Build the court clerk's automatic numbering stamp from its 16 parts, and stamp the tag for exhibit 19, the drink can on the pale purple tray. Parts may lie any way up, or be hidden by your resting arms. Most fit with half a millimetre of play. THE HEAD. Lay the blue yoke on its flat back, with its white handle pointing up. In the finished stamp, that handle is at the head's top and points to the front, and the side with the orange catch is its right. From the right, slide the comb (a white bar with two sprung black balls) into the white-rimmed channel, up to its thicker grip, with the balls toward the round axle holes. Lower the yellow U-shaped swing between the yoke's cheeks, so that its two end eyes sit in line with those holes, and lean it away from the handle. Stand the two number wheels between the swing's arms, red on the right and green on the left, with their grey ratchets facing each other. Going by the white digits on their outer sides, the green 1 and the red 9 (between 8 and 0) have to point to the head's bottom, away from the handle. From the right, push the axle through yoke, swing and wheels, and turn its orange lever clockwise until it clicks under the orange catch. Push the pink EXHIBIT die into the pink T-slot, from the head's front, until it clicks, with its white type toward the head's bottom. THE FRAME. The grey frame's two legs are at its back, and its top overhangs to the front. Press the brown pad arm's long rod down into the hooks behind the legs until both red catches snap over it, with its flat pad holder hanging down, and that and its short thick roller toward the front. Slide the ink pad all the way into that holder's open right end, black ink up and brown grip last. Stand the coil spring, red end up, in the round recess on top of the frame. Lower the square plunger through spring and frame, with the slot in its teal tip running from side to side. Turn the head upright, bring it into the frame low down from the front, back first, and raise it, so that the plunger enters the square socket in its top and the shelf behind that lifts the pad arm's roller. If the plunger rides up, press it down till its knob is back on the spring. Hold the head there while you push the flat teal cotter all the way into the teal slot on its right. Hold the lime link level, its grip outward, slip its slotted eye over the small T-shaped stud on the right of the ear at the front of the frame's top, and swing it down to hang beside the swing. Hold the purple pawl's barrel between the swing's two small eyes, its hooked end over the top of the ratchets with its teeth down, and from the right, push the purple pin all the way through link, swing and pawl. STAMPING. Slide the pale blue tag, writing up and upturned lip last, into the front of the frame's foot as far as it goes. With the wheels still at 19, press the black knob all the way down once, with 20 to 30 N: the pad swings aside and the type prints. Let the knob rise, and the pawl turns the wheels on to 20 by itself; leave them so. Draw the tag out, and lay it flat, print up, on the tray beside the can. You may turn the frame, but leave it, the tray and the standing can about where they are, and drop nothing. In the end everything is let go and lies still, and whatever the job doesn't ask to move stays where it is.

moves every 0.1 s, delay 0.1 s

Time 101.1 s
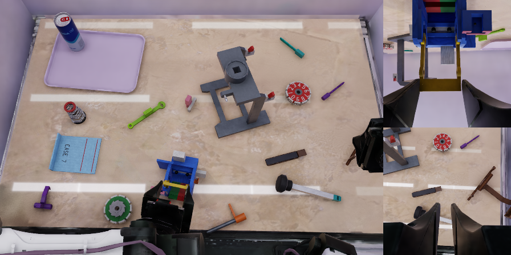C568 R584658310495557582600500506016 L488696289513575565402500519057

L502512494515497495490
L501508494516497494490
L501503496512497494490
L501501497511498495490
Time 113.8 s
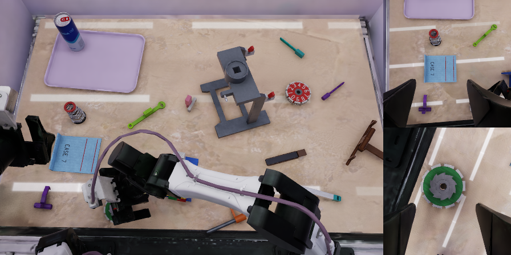C568 R451715283434570474462499593085 L417657311505557582600501494071

R500512498
R500509498
R500506498
R501505497
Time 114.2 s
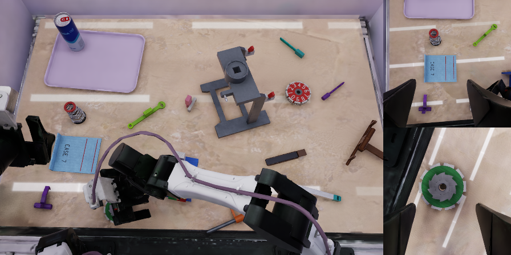C568 R451716283434570474462499593085 L417657311505558582600501494071

R501505497
R501505497
R501503498
R500501498
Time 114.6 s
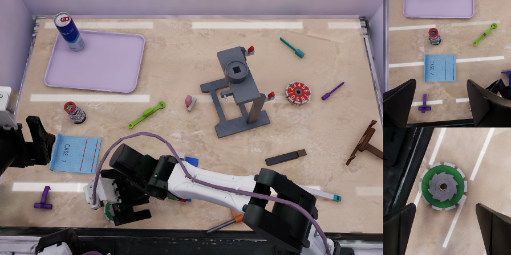C568 R451718283434570473462500593085 L417658311505558581600501493071

hold
hold
hold
hold
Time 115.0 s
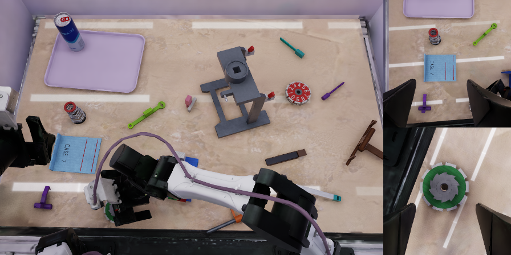C568 R451718283434570472462500592085 L417658311505558581600501493071

R496495502501500501500
R493491503502500502500
R488492502502500503500
R483494502502500503500
R481497500502500503500
R480499498502500503500
R481499496502501503500
R481498496502501503500
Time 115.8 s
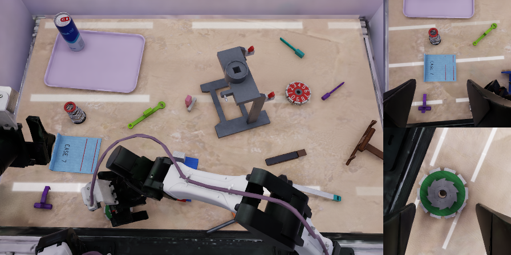C568 R448721282434570471460500592085 L417658311505558581600501493071

R484498498501501502500
R488498500
R491499501501502501500
R493499500501502500500
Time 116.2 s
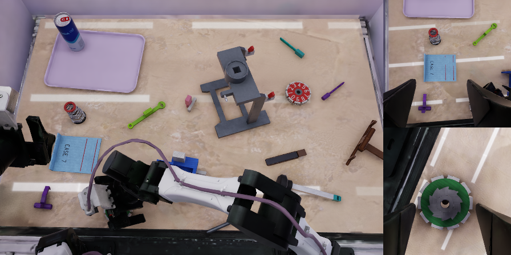C568 R447723280435570471459500591085 L417658311505558581600501493071

R494500499
R495502497500502499500
R495501498
R496499500
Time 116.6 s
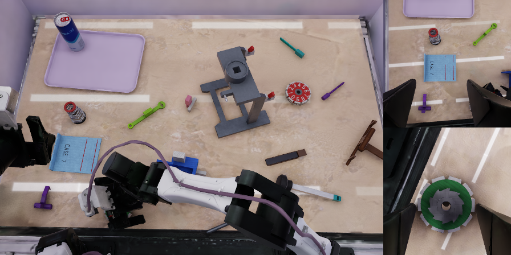C568 R446725280435570470459501591085 L417658311505558581600501493071

R496497501
R496496501
R496496501
R496496501
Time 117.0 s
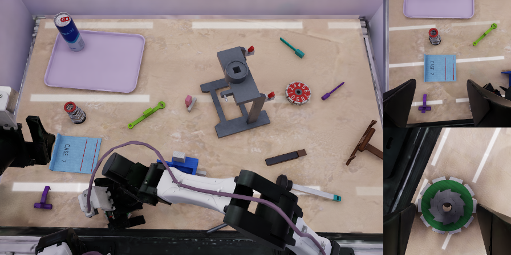C568 R446725280435570470459501591085 L417657311505558581600501493071

R496496501
R496496501
R496496501
R497497502
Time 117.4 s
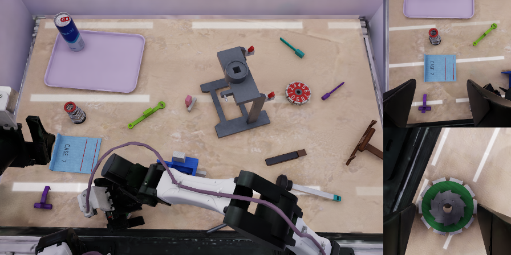C568 R446725279435570471460501592085 L417657311505558581600501493071

R498497502
R499499501
hold
R500500501500500500460
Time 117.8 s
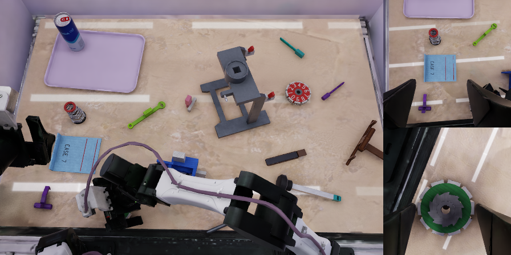C568 R445724280435570472461500592085 L417657311505558581600501493071

R501500500500500500460
R501501500500500500460
R501500500500500500460
R501501500500500500460
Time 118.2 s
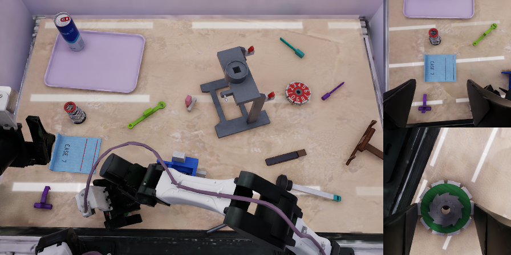C568 R445724280435570472461500592075 L417657311505558581600501493071

R502498500
R504495499500500499490
R506492498500500498490
R508490498499500497490
R508483498499500497490
R508477497499500497490
R503469499500500500490
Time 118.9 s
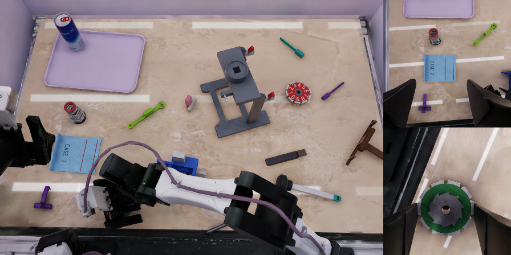C568 R446724279437572471461502592075 L417657311505558581600501493071

R497462501501500503490
R495463502502500504490
R495466502502500505490
R498472500502499504490
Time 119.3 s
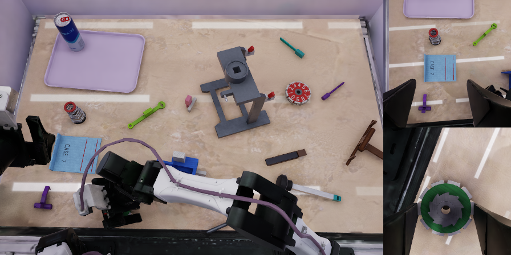C568 R446721280437572471461503592075 L417657311505558581600501493071

R499475499501499504490
R499474500501499504490
R498474500502499505490
R497475500502499505490
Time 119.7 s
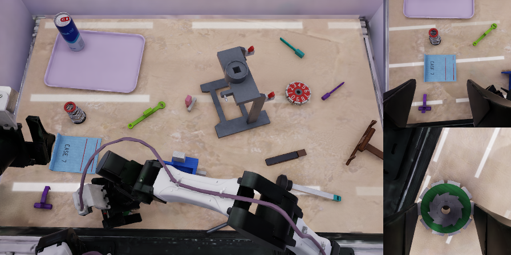C568 R446720280438573471461503592075 L417657311505558581600501493071

R496480500501499504490
R498491500
R500502499
R503509498
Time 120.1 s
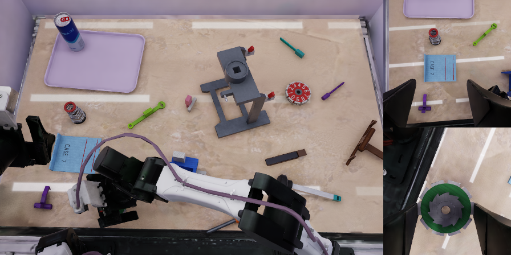C568 R445712280434570473461499592075 L417657311505558581600501493071

R503509498
R502508498
R502508498
R502508498
R502507498
R502507498
R502507498
R502507499
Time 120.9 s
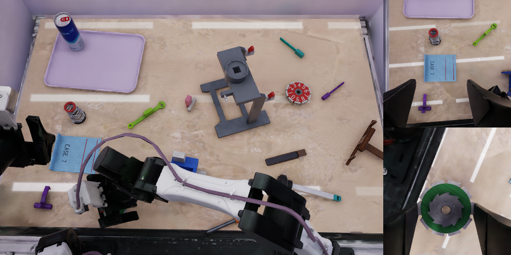C568 R445712280434570472461500592075 L417657311505558581600501493071

R507498503501500503490 L512494495500503496496
R512487507503500507490 L524489490500506493495
R516475511505500511490 L535484484500509489500
R512452517508500518490 L540484480499509487500
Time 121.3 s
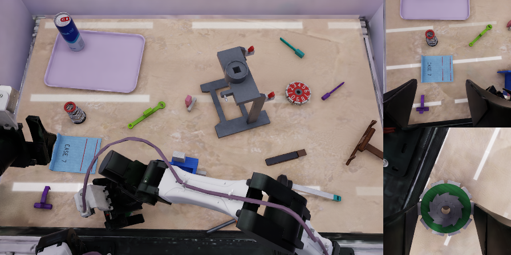C568 R451719278438573470459503591075 L422654310511556582599498489067

R506431522510500524490 L539485479499508487495
R506425523511501525490 L538485480499507487495
R509429520510501523490 L535485482500506488500
R507446515508501517490 L524491487499503490500
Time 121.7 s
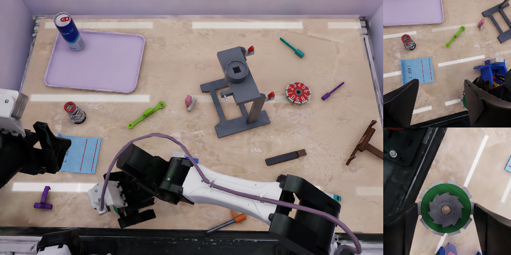C568 R456703282426563475460489591075 L434648305526552581596487477063

R509450514508501516490 L518492491499501492494
R511451515508501516490 L513492494500499493494
R517447515509502517490 L515489495501500493500
R512450515508502516490 L510491497501500495500
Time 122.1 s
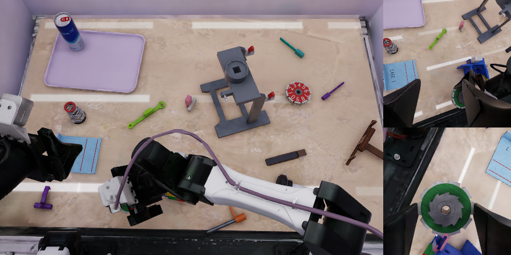C568 R460694283421557478461481590075 L441644302536549580593479471057

R512446515509502517490 L509489499503499495500
R513447515510502517490 L510486500504499494500
R519447516511502517490 L515484500505501494500
R515453514509502515490 L510485501505500495500
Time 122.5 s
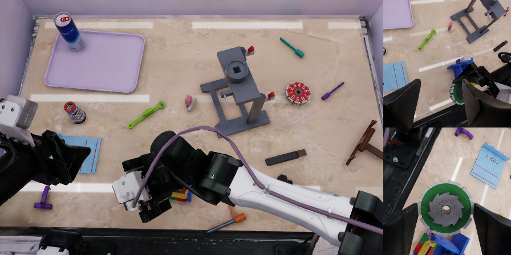C568 R465682285415549482464471589075 L446642300542546578591474467057

R516450515511502517490 L510485501505499494494
R518452515512502517490 L510486500504499494494
R524452516514503517490 L515485498504501493500
R517457515512503515490 L510488500503500495500
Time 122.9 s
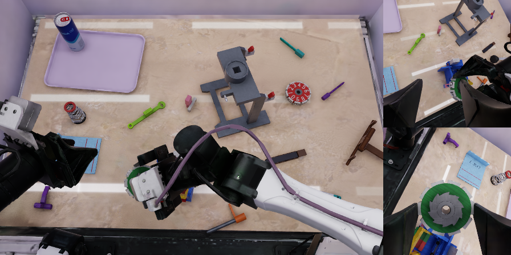C568 R472672288409540486469461587075 L452639298548542577587469462052

R518454515514503516490 L510486500504499494500
R520455515515503517490 L511485500504499493500
R524458517515503516490 L515484498504500492500
R525453517516504517490 L522482498503502490494
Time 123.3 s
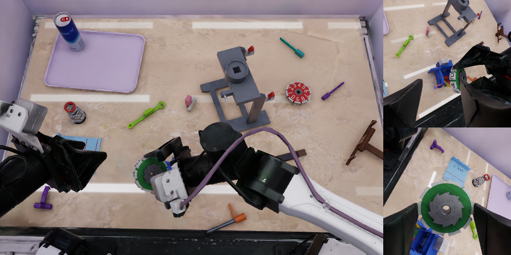C568 R478664291405531491476449582075 L457636296555539574583465457052

R523449516517504517490 L529480498502502488494
R524452515517504517490 L536478498502504487500
R518462512513503513490 L526481503502500489500
R519465513512504512490 L525485504502499490495
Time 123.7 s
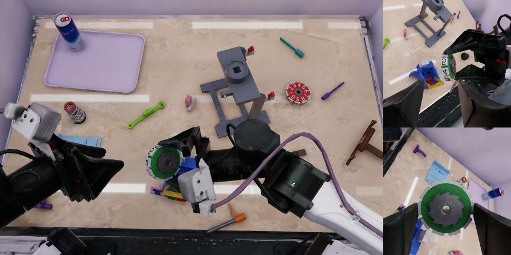C568 R485652294402519496485436575075 L468632291567533566573456447047

R517468513511505511490 L524487504502499491495
R519469514510506511490 L527489500502502491500
R518469513510506511490 L525494501501502493500
R516471512509505510490 L521499505500500495500
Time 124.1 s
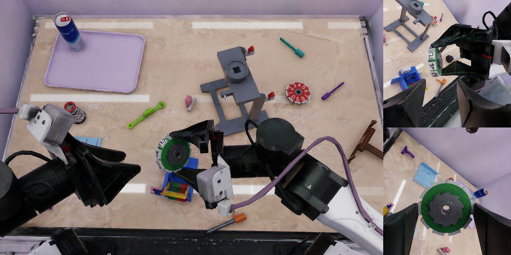C568 R490647296401512500491431571075 L476628289574526562566451443042

R511477510507504508490 L514503506500499497500
R507483508505503506490 L511509510
R504486507504503504490 L508512513500497500500
R504488506504503504490 L507513513499497501500
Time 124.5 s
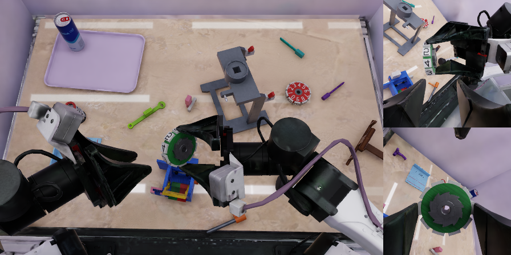C568 R492644296400508500494428569075 L480627289576524561563449442042

R504488507504504504490 L507514513499497502500
R504488507504504504490 L506515512499497502500
R503489507503504503490 L505517512498497502500
R503492506502503502490 L505517511498497503500
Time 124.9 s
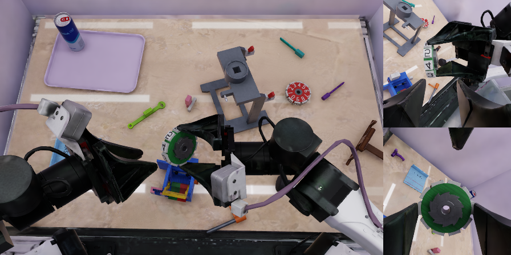C568 R493642297400506501496426568075 L481629290575525561564449442042

R501496505501503501490 L504514510499497502500
R501498504 L503511508
R500498502 L501510507
L501510507
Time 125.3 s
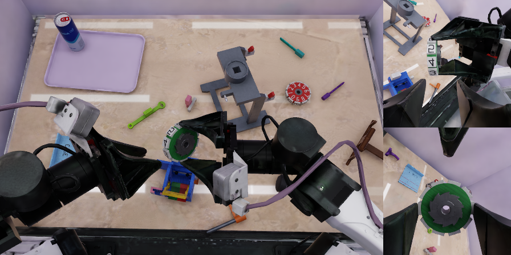C568 R493641298400505504498426567075 L483631292575527561565449443042

L501509506
L500510506
L500509505
L499504504
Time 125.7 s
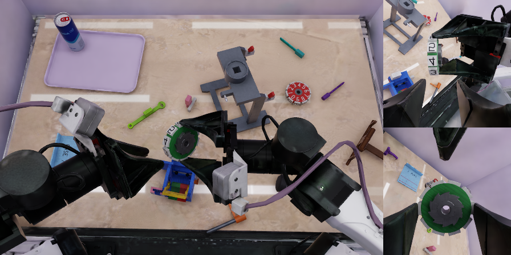C568 R493641299400505504499426567075 L483633292574528561565449444042

L498499503
L498498502
L498499501
hold
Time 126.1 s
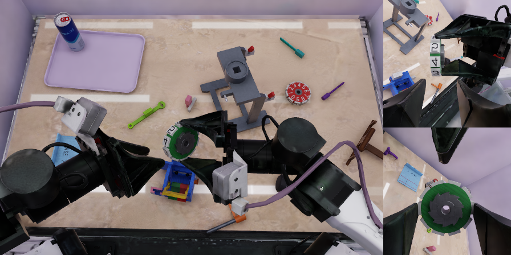C568 R493641299400505504499426567075 L483633293573528562566449444042

hold
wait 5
L505500503501502500500
L509500507502503500500
L511502510502503499500
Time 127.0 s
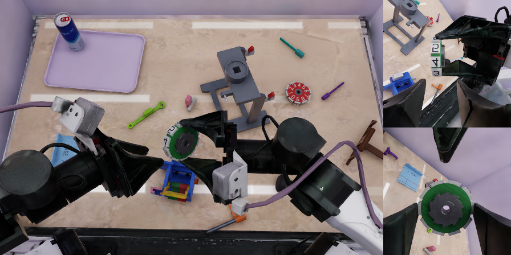C568 R493641299400505504499426567075 L483633294573527563566449445042

L513503511502503499500
L512503509502504500500
L512502508502504500500
L510498506502504500500
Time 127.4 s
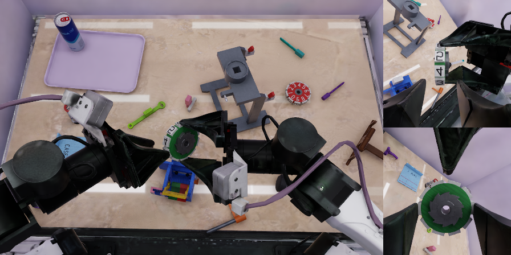C568 R493641299400505504499426567075 L486635298573527563566449446042

L508500506502504500500
L508502506501503500500
L507503506
L506503503
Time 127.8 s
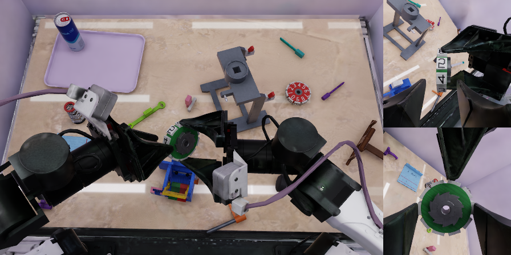C568 R493641299400505504499426567075 L487636300573527563566448446042

L505501502
L504500500
L504499499
L504500499501503501500
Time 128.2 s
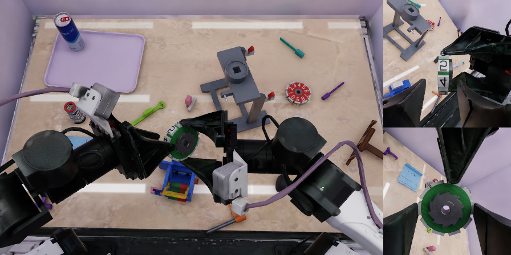C568 R493641299400505504499426567075 L487636301573527563566448446042

L504500499500503501500
L504500499
L502499499
L500497499
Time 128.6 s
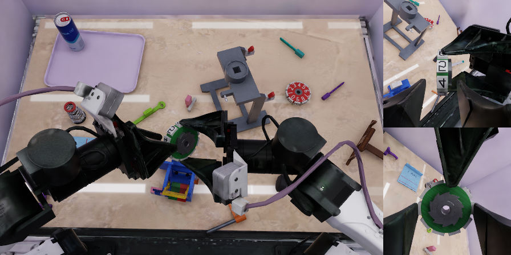C568 R493641299400505504499426567075 L488637300574528561565448445042

L499496499
L499496500
L499496500
L499496500
L499496500
L496491497502499499500
L494485495502499498500
L491486492
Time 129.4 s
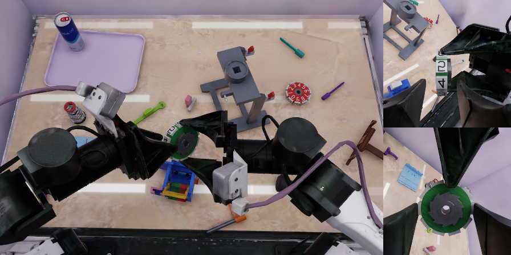C568 R493641299400505504499426567075 L488636300575527561565448444042

L489490492
L488497491500499501500
L489500492
L491501493498500503500
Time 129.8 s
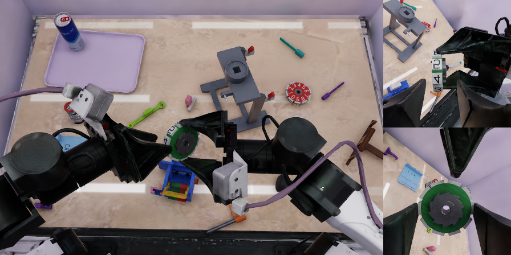C568 R493641299400505504499426567075 L486632298575524561564448443042

L493504495498500502500
L495506497
L497507498
L498507497
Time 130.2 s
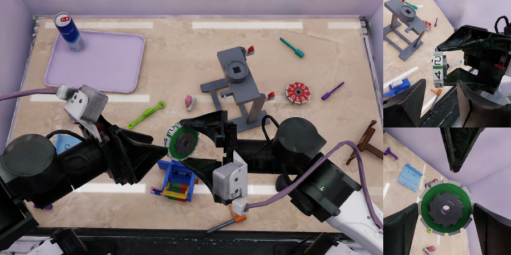C568 R493641299400505504499426567075 L484632298575525562564448443042

L499508498498500502500
L499509498498500502500
L499509498498500502500
L499508498
L499508498
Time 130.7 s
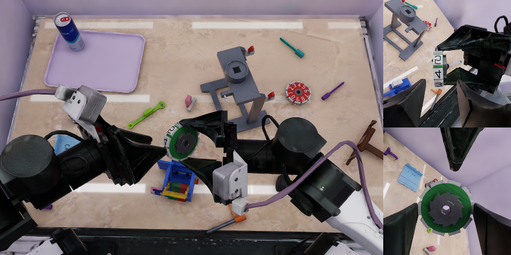C568 R493641299400505504499426567075 L484632297575525562564448443042

L500508499
L500507501
L500505501
L500502501
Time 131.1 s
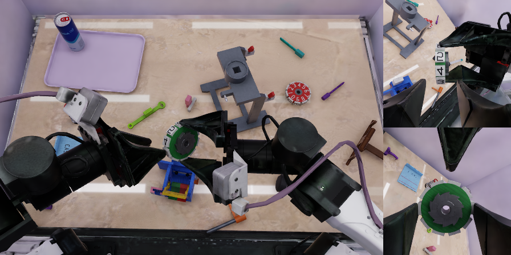C568 R493641299400505504499426567075 L484634297574527561565449444042

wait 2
L503504503499499501500
L506508504
L507509505
L509508505
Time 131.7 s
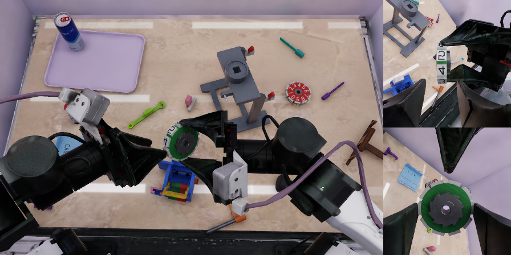C568 R493641299400505504499426567075 L484636297574529561566449445042

L510501506
L511497506502500497500
L507491504502500497500
L502487503502500497500
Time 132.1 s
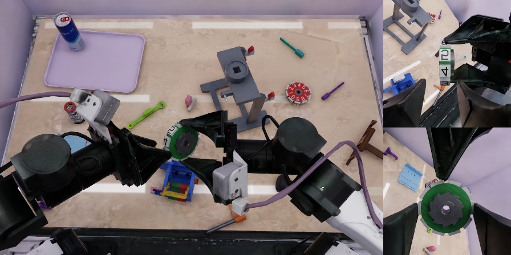C568 R493641299400505504499426567075 L486639298574531560566449445042

L501486502502500497500
L500485501503500496500
L501485501503500497500
L501485501503500497500
L501485501503500496500
L501485501503500497500
L501486501503500497500
L501486501502500497500
L501491501
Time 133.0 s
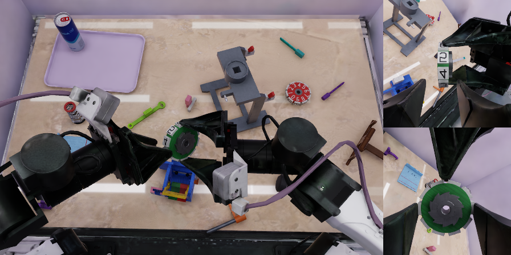C568 R493641299400505504499426567075 L486636298574528561565449444042

L501497501
hold
hold
hold
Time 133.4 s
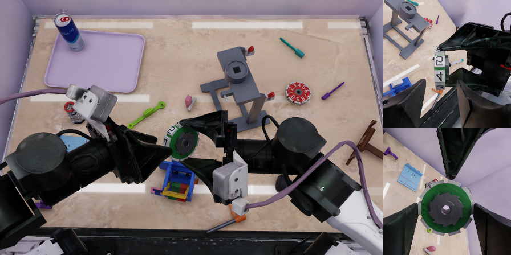C568 R493641299400505504499426567075 L486635298574527561565449444042

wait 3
L502501502500500499500
L503501505501499499500
L504502506
L506505505
L507509504499500501500
L505510502
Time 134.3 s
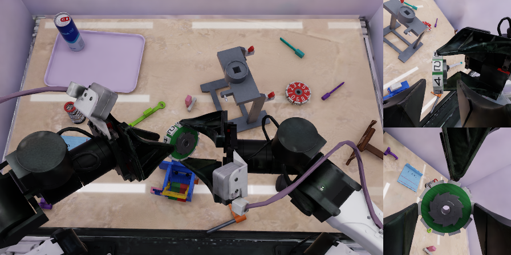C568 R493641299400505504499426567075 L488633300575525562564449443042

L503510502
L501510501
L501510501
L501510501
L501511501
L500510500
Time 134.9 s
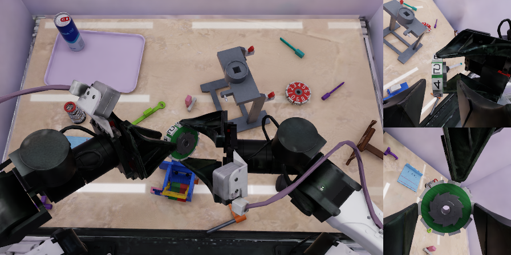C568 R493641299400505504499426567075 L488634300575525562564449443042

L500508500
L500503499
hold
L500500499500500500460
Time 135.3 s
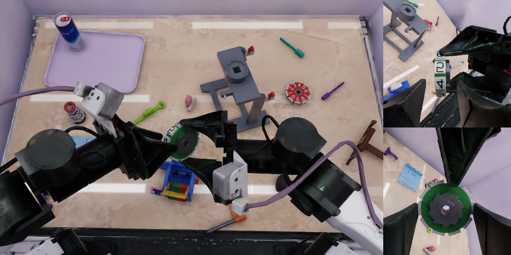C568 R493641299400505504499426567075 L488636300574526561565449443042

L500500499500500500460
L499500499500500500472
L500500499500500500486
L500500499499501500486
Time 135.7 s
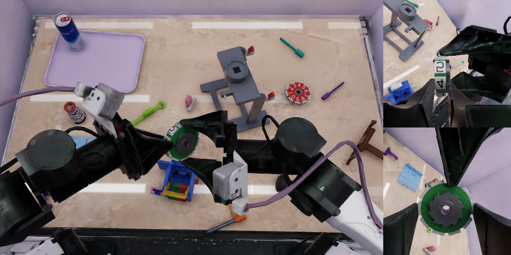C568 R493641299400505504499426567075 L488636300574526562565449444016

L500500499500501500486
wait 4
R500500500500500500514
R500500500500500500511
R500500500500500500511
hold
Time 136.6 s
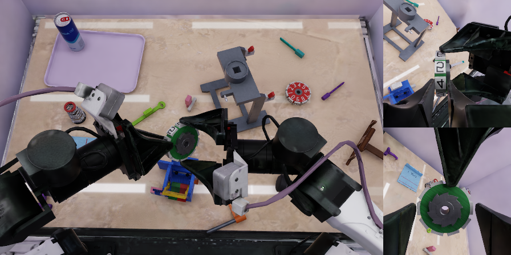C568 R493641299400505504499425567085 L488637300574527561565449444016

L500497499
L500497500
L500497500
R505507498498499498500 L500497500
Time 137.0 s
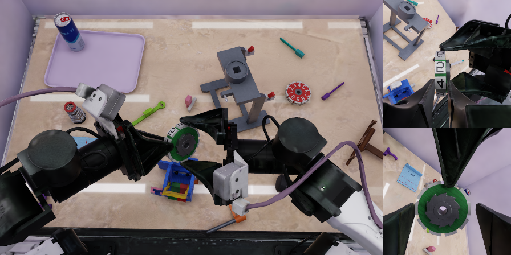C568 R493641299400505504499425567085 L489637300575527561565449443016

R510512496497498497500 L500497501
R516512496497498497500 L500497501
R519513497496499496500 L500497500
R515516498496499496500 L499498500
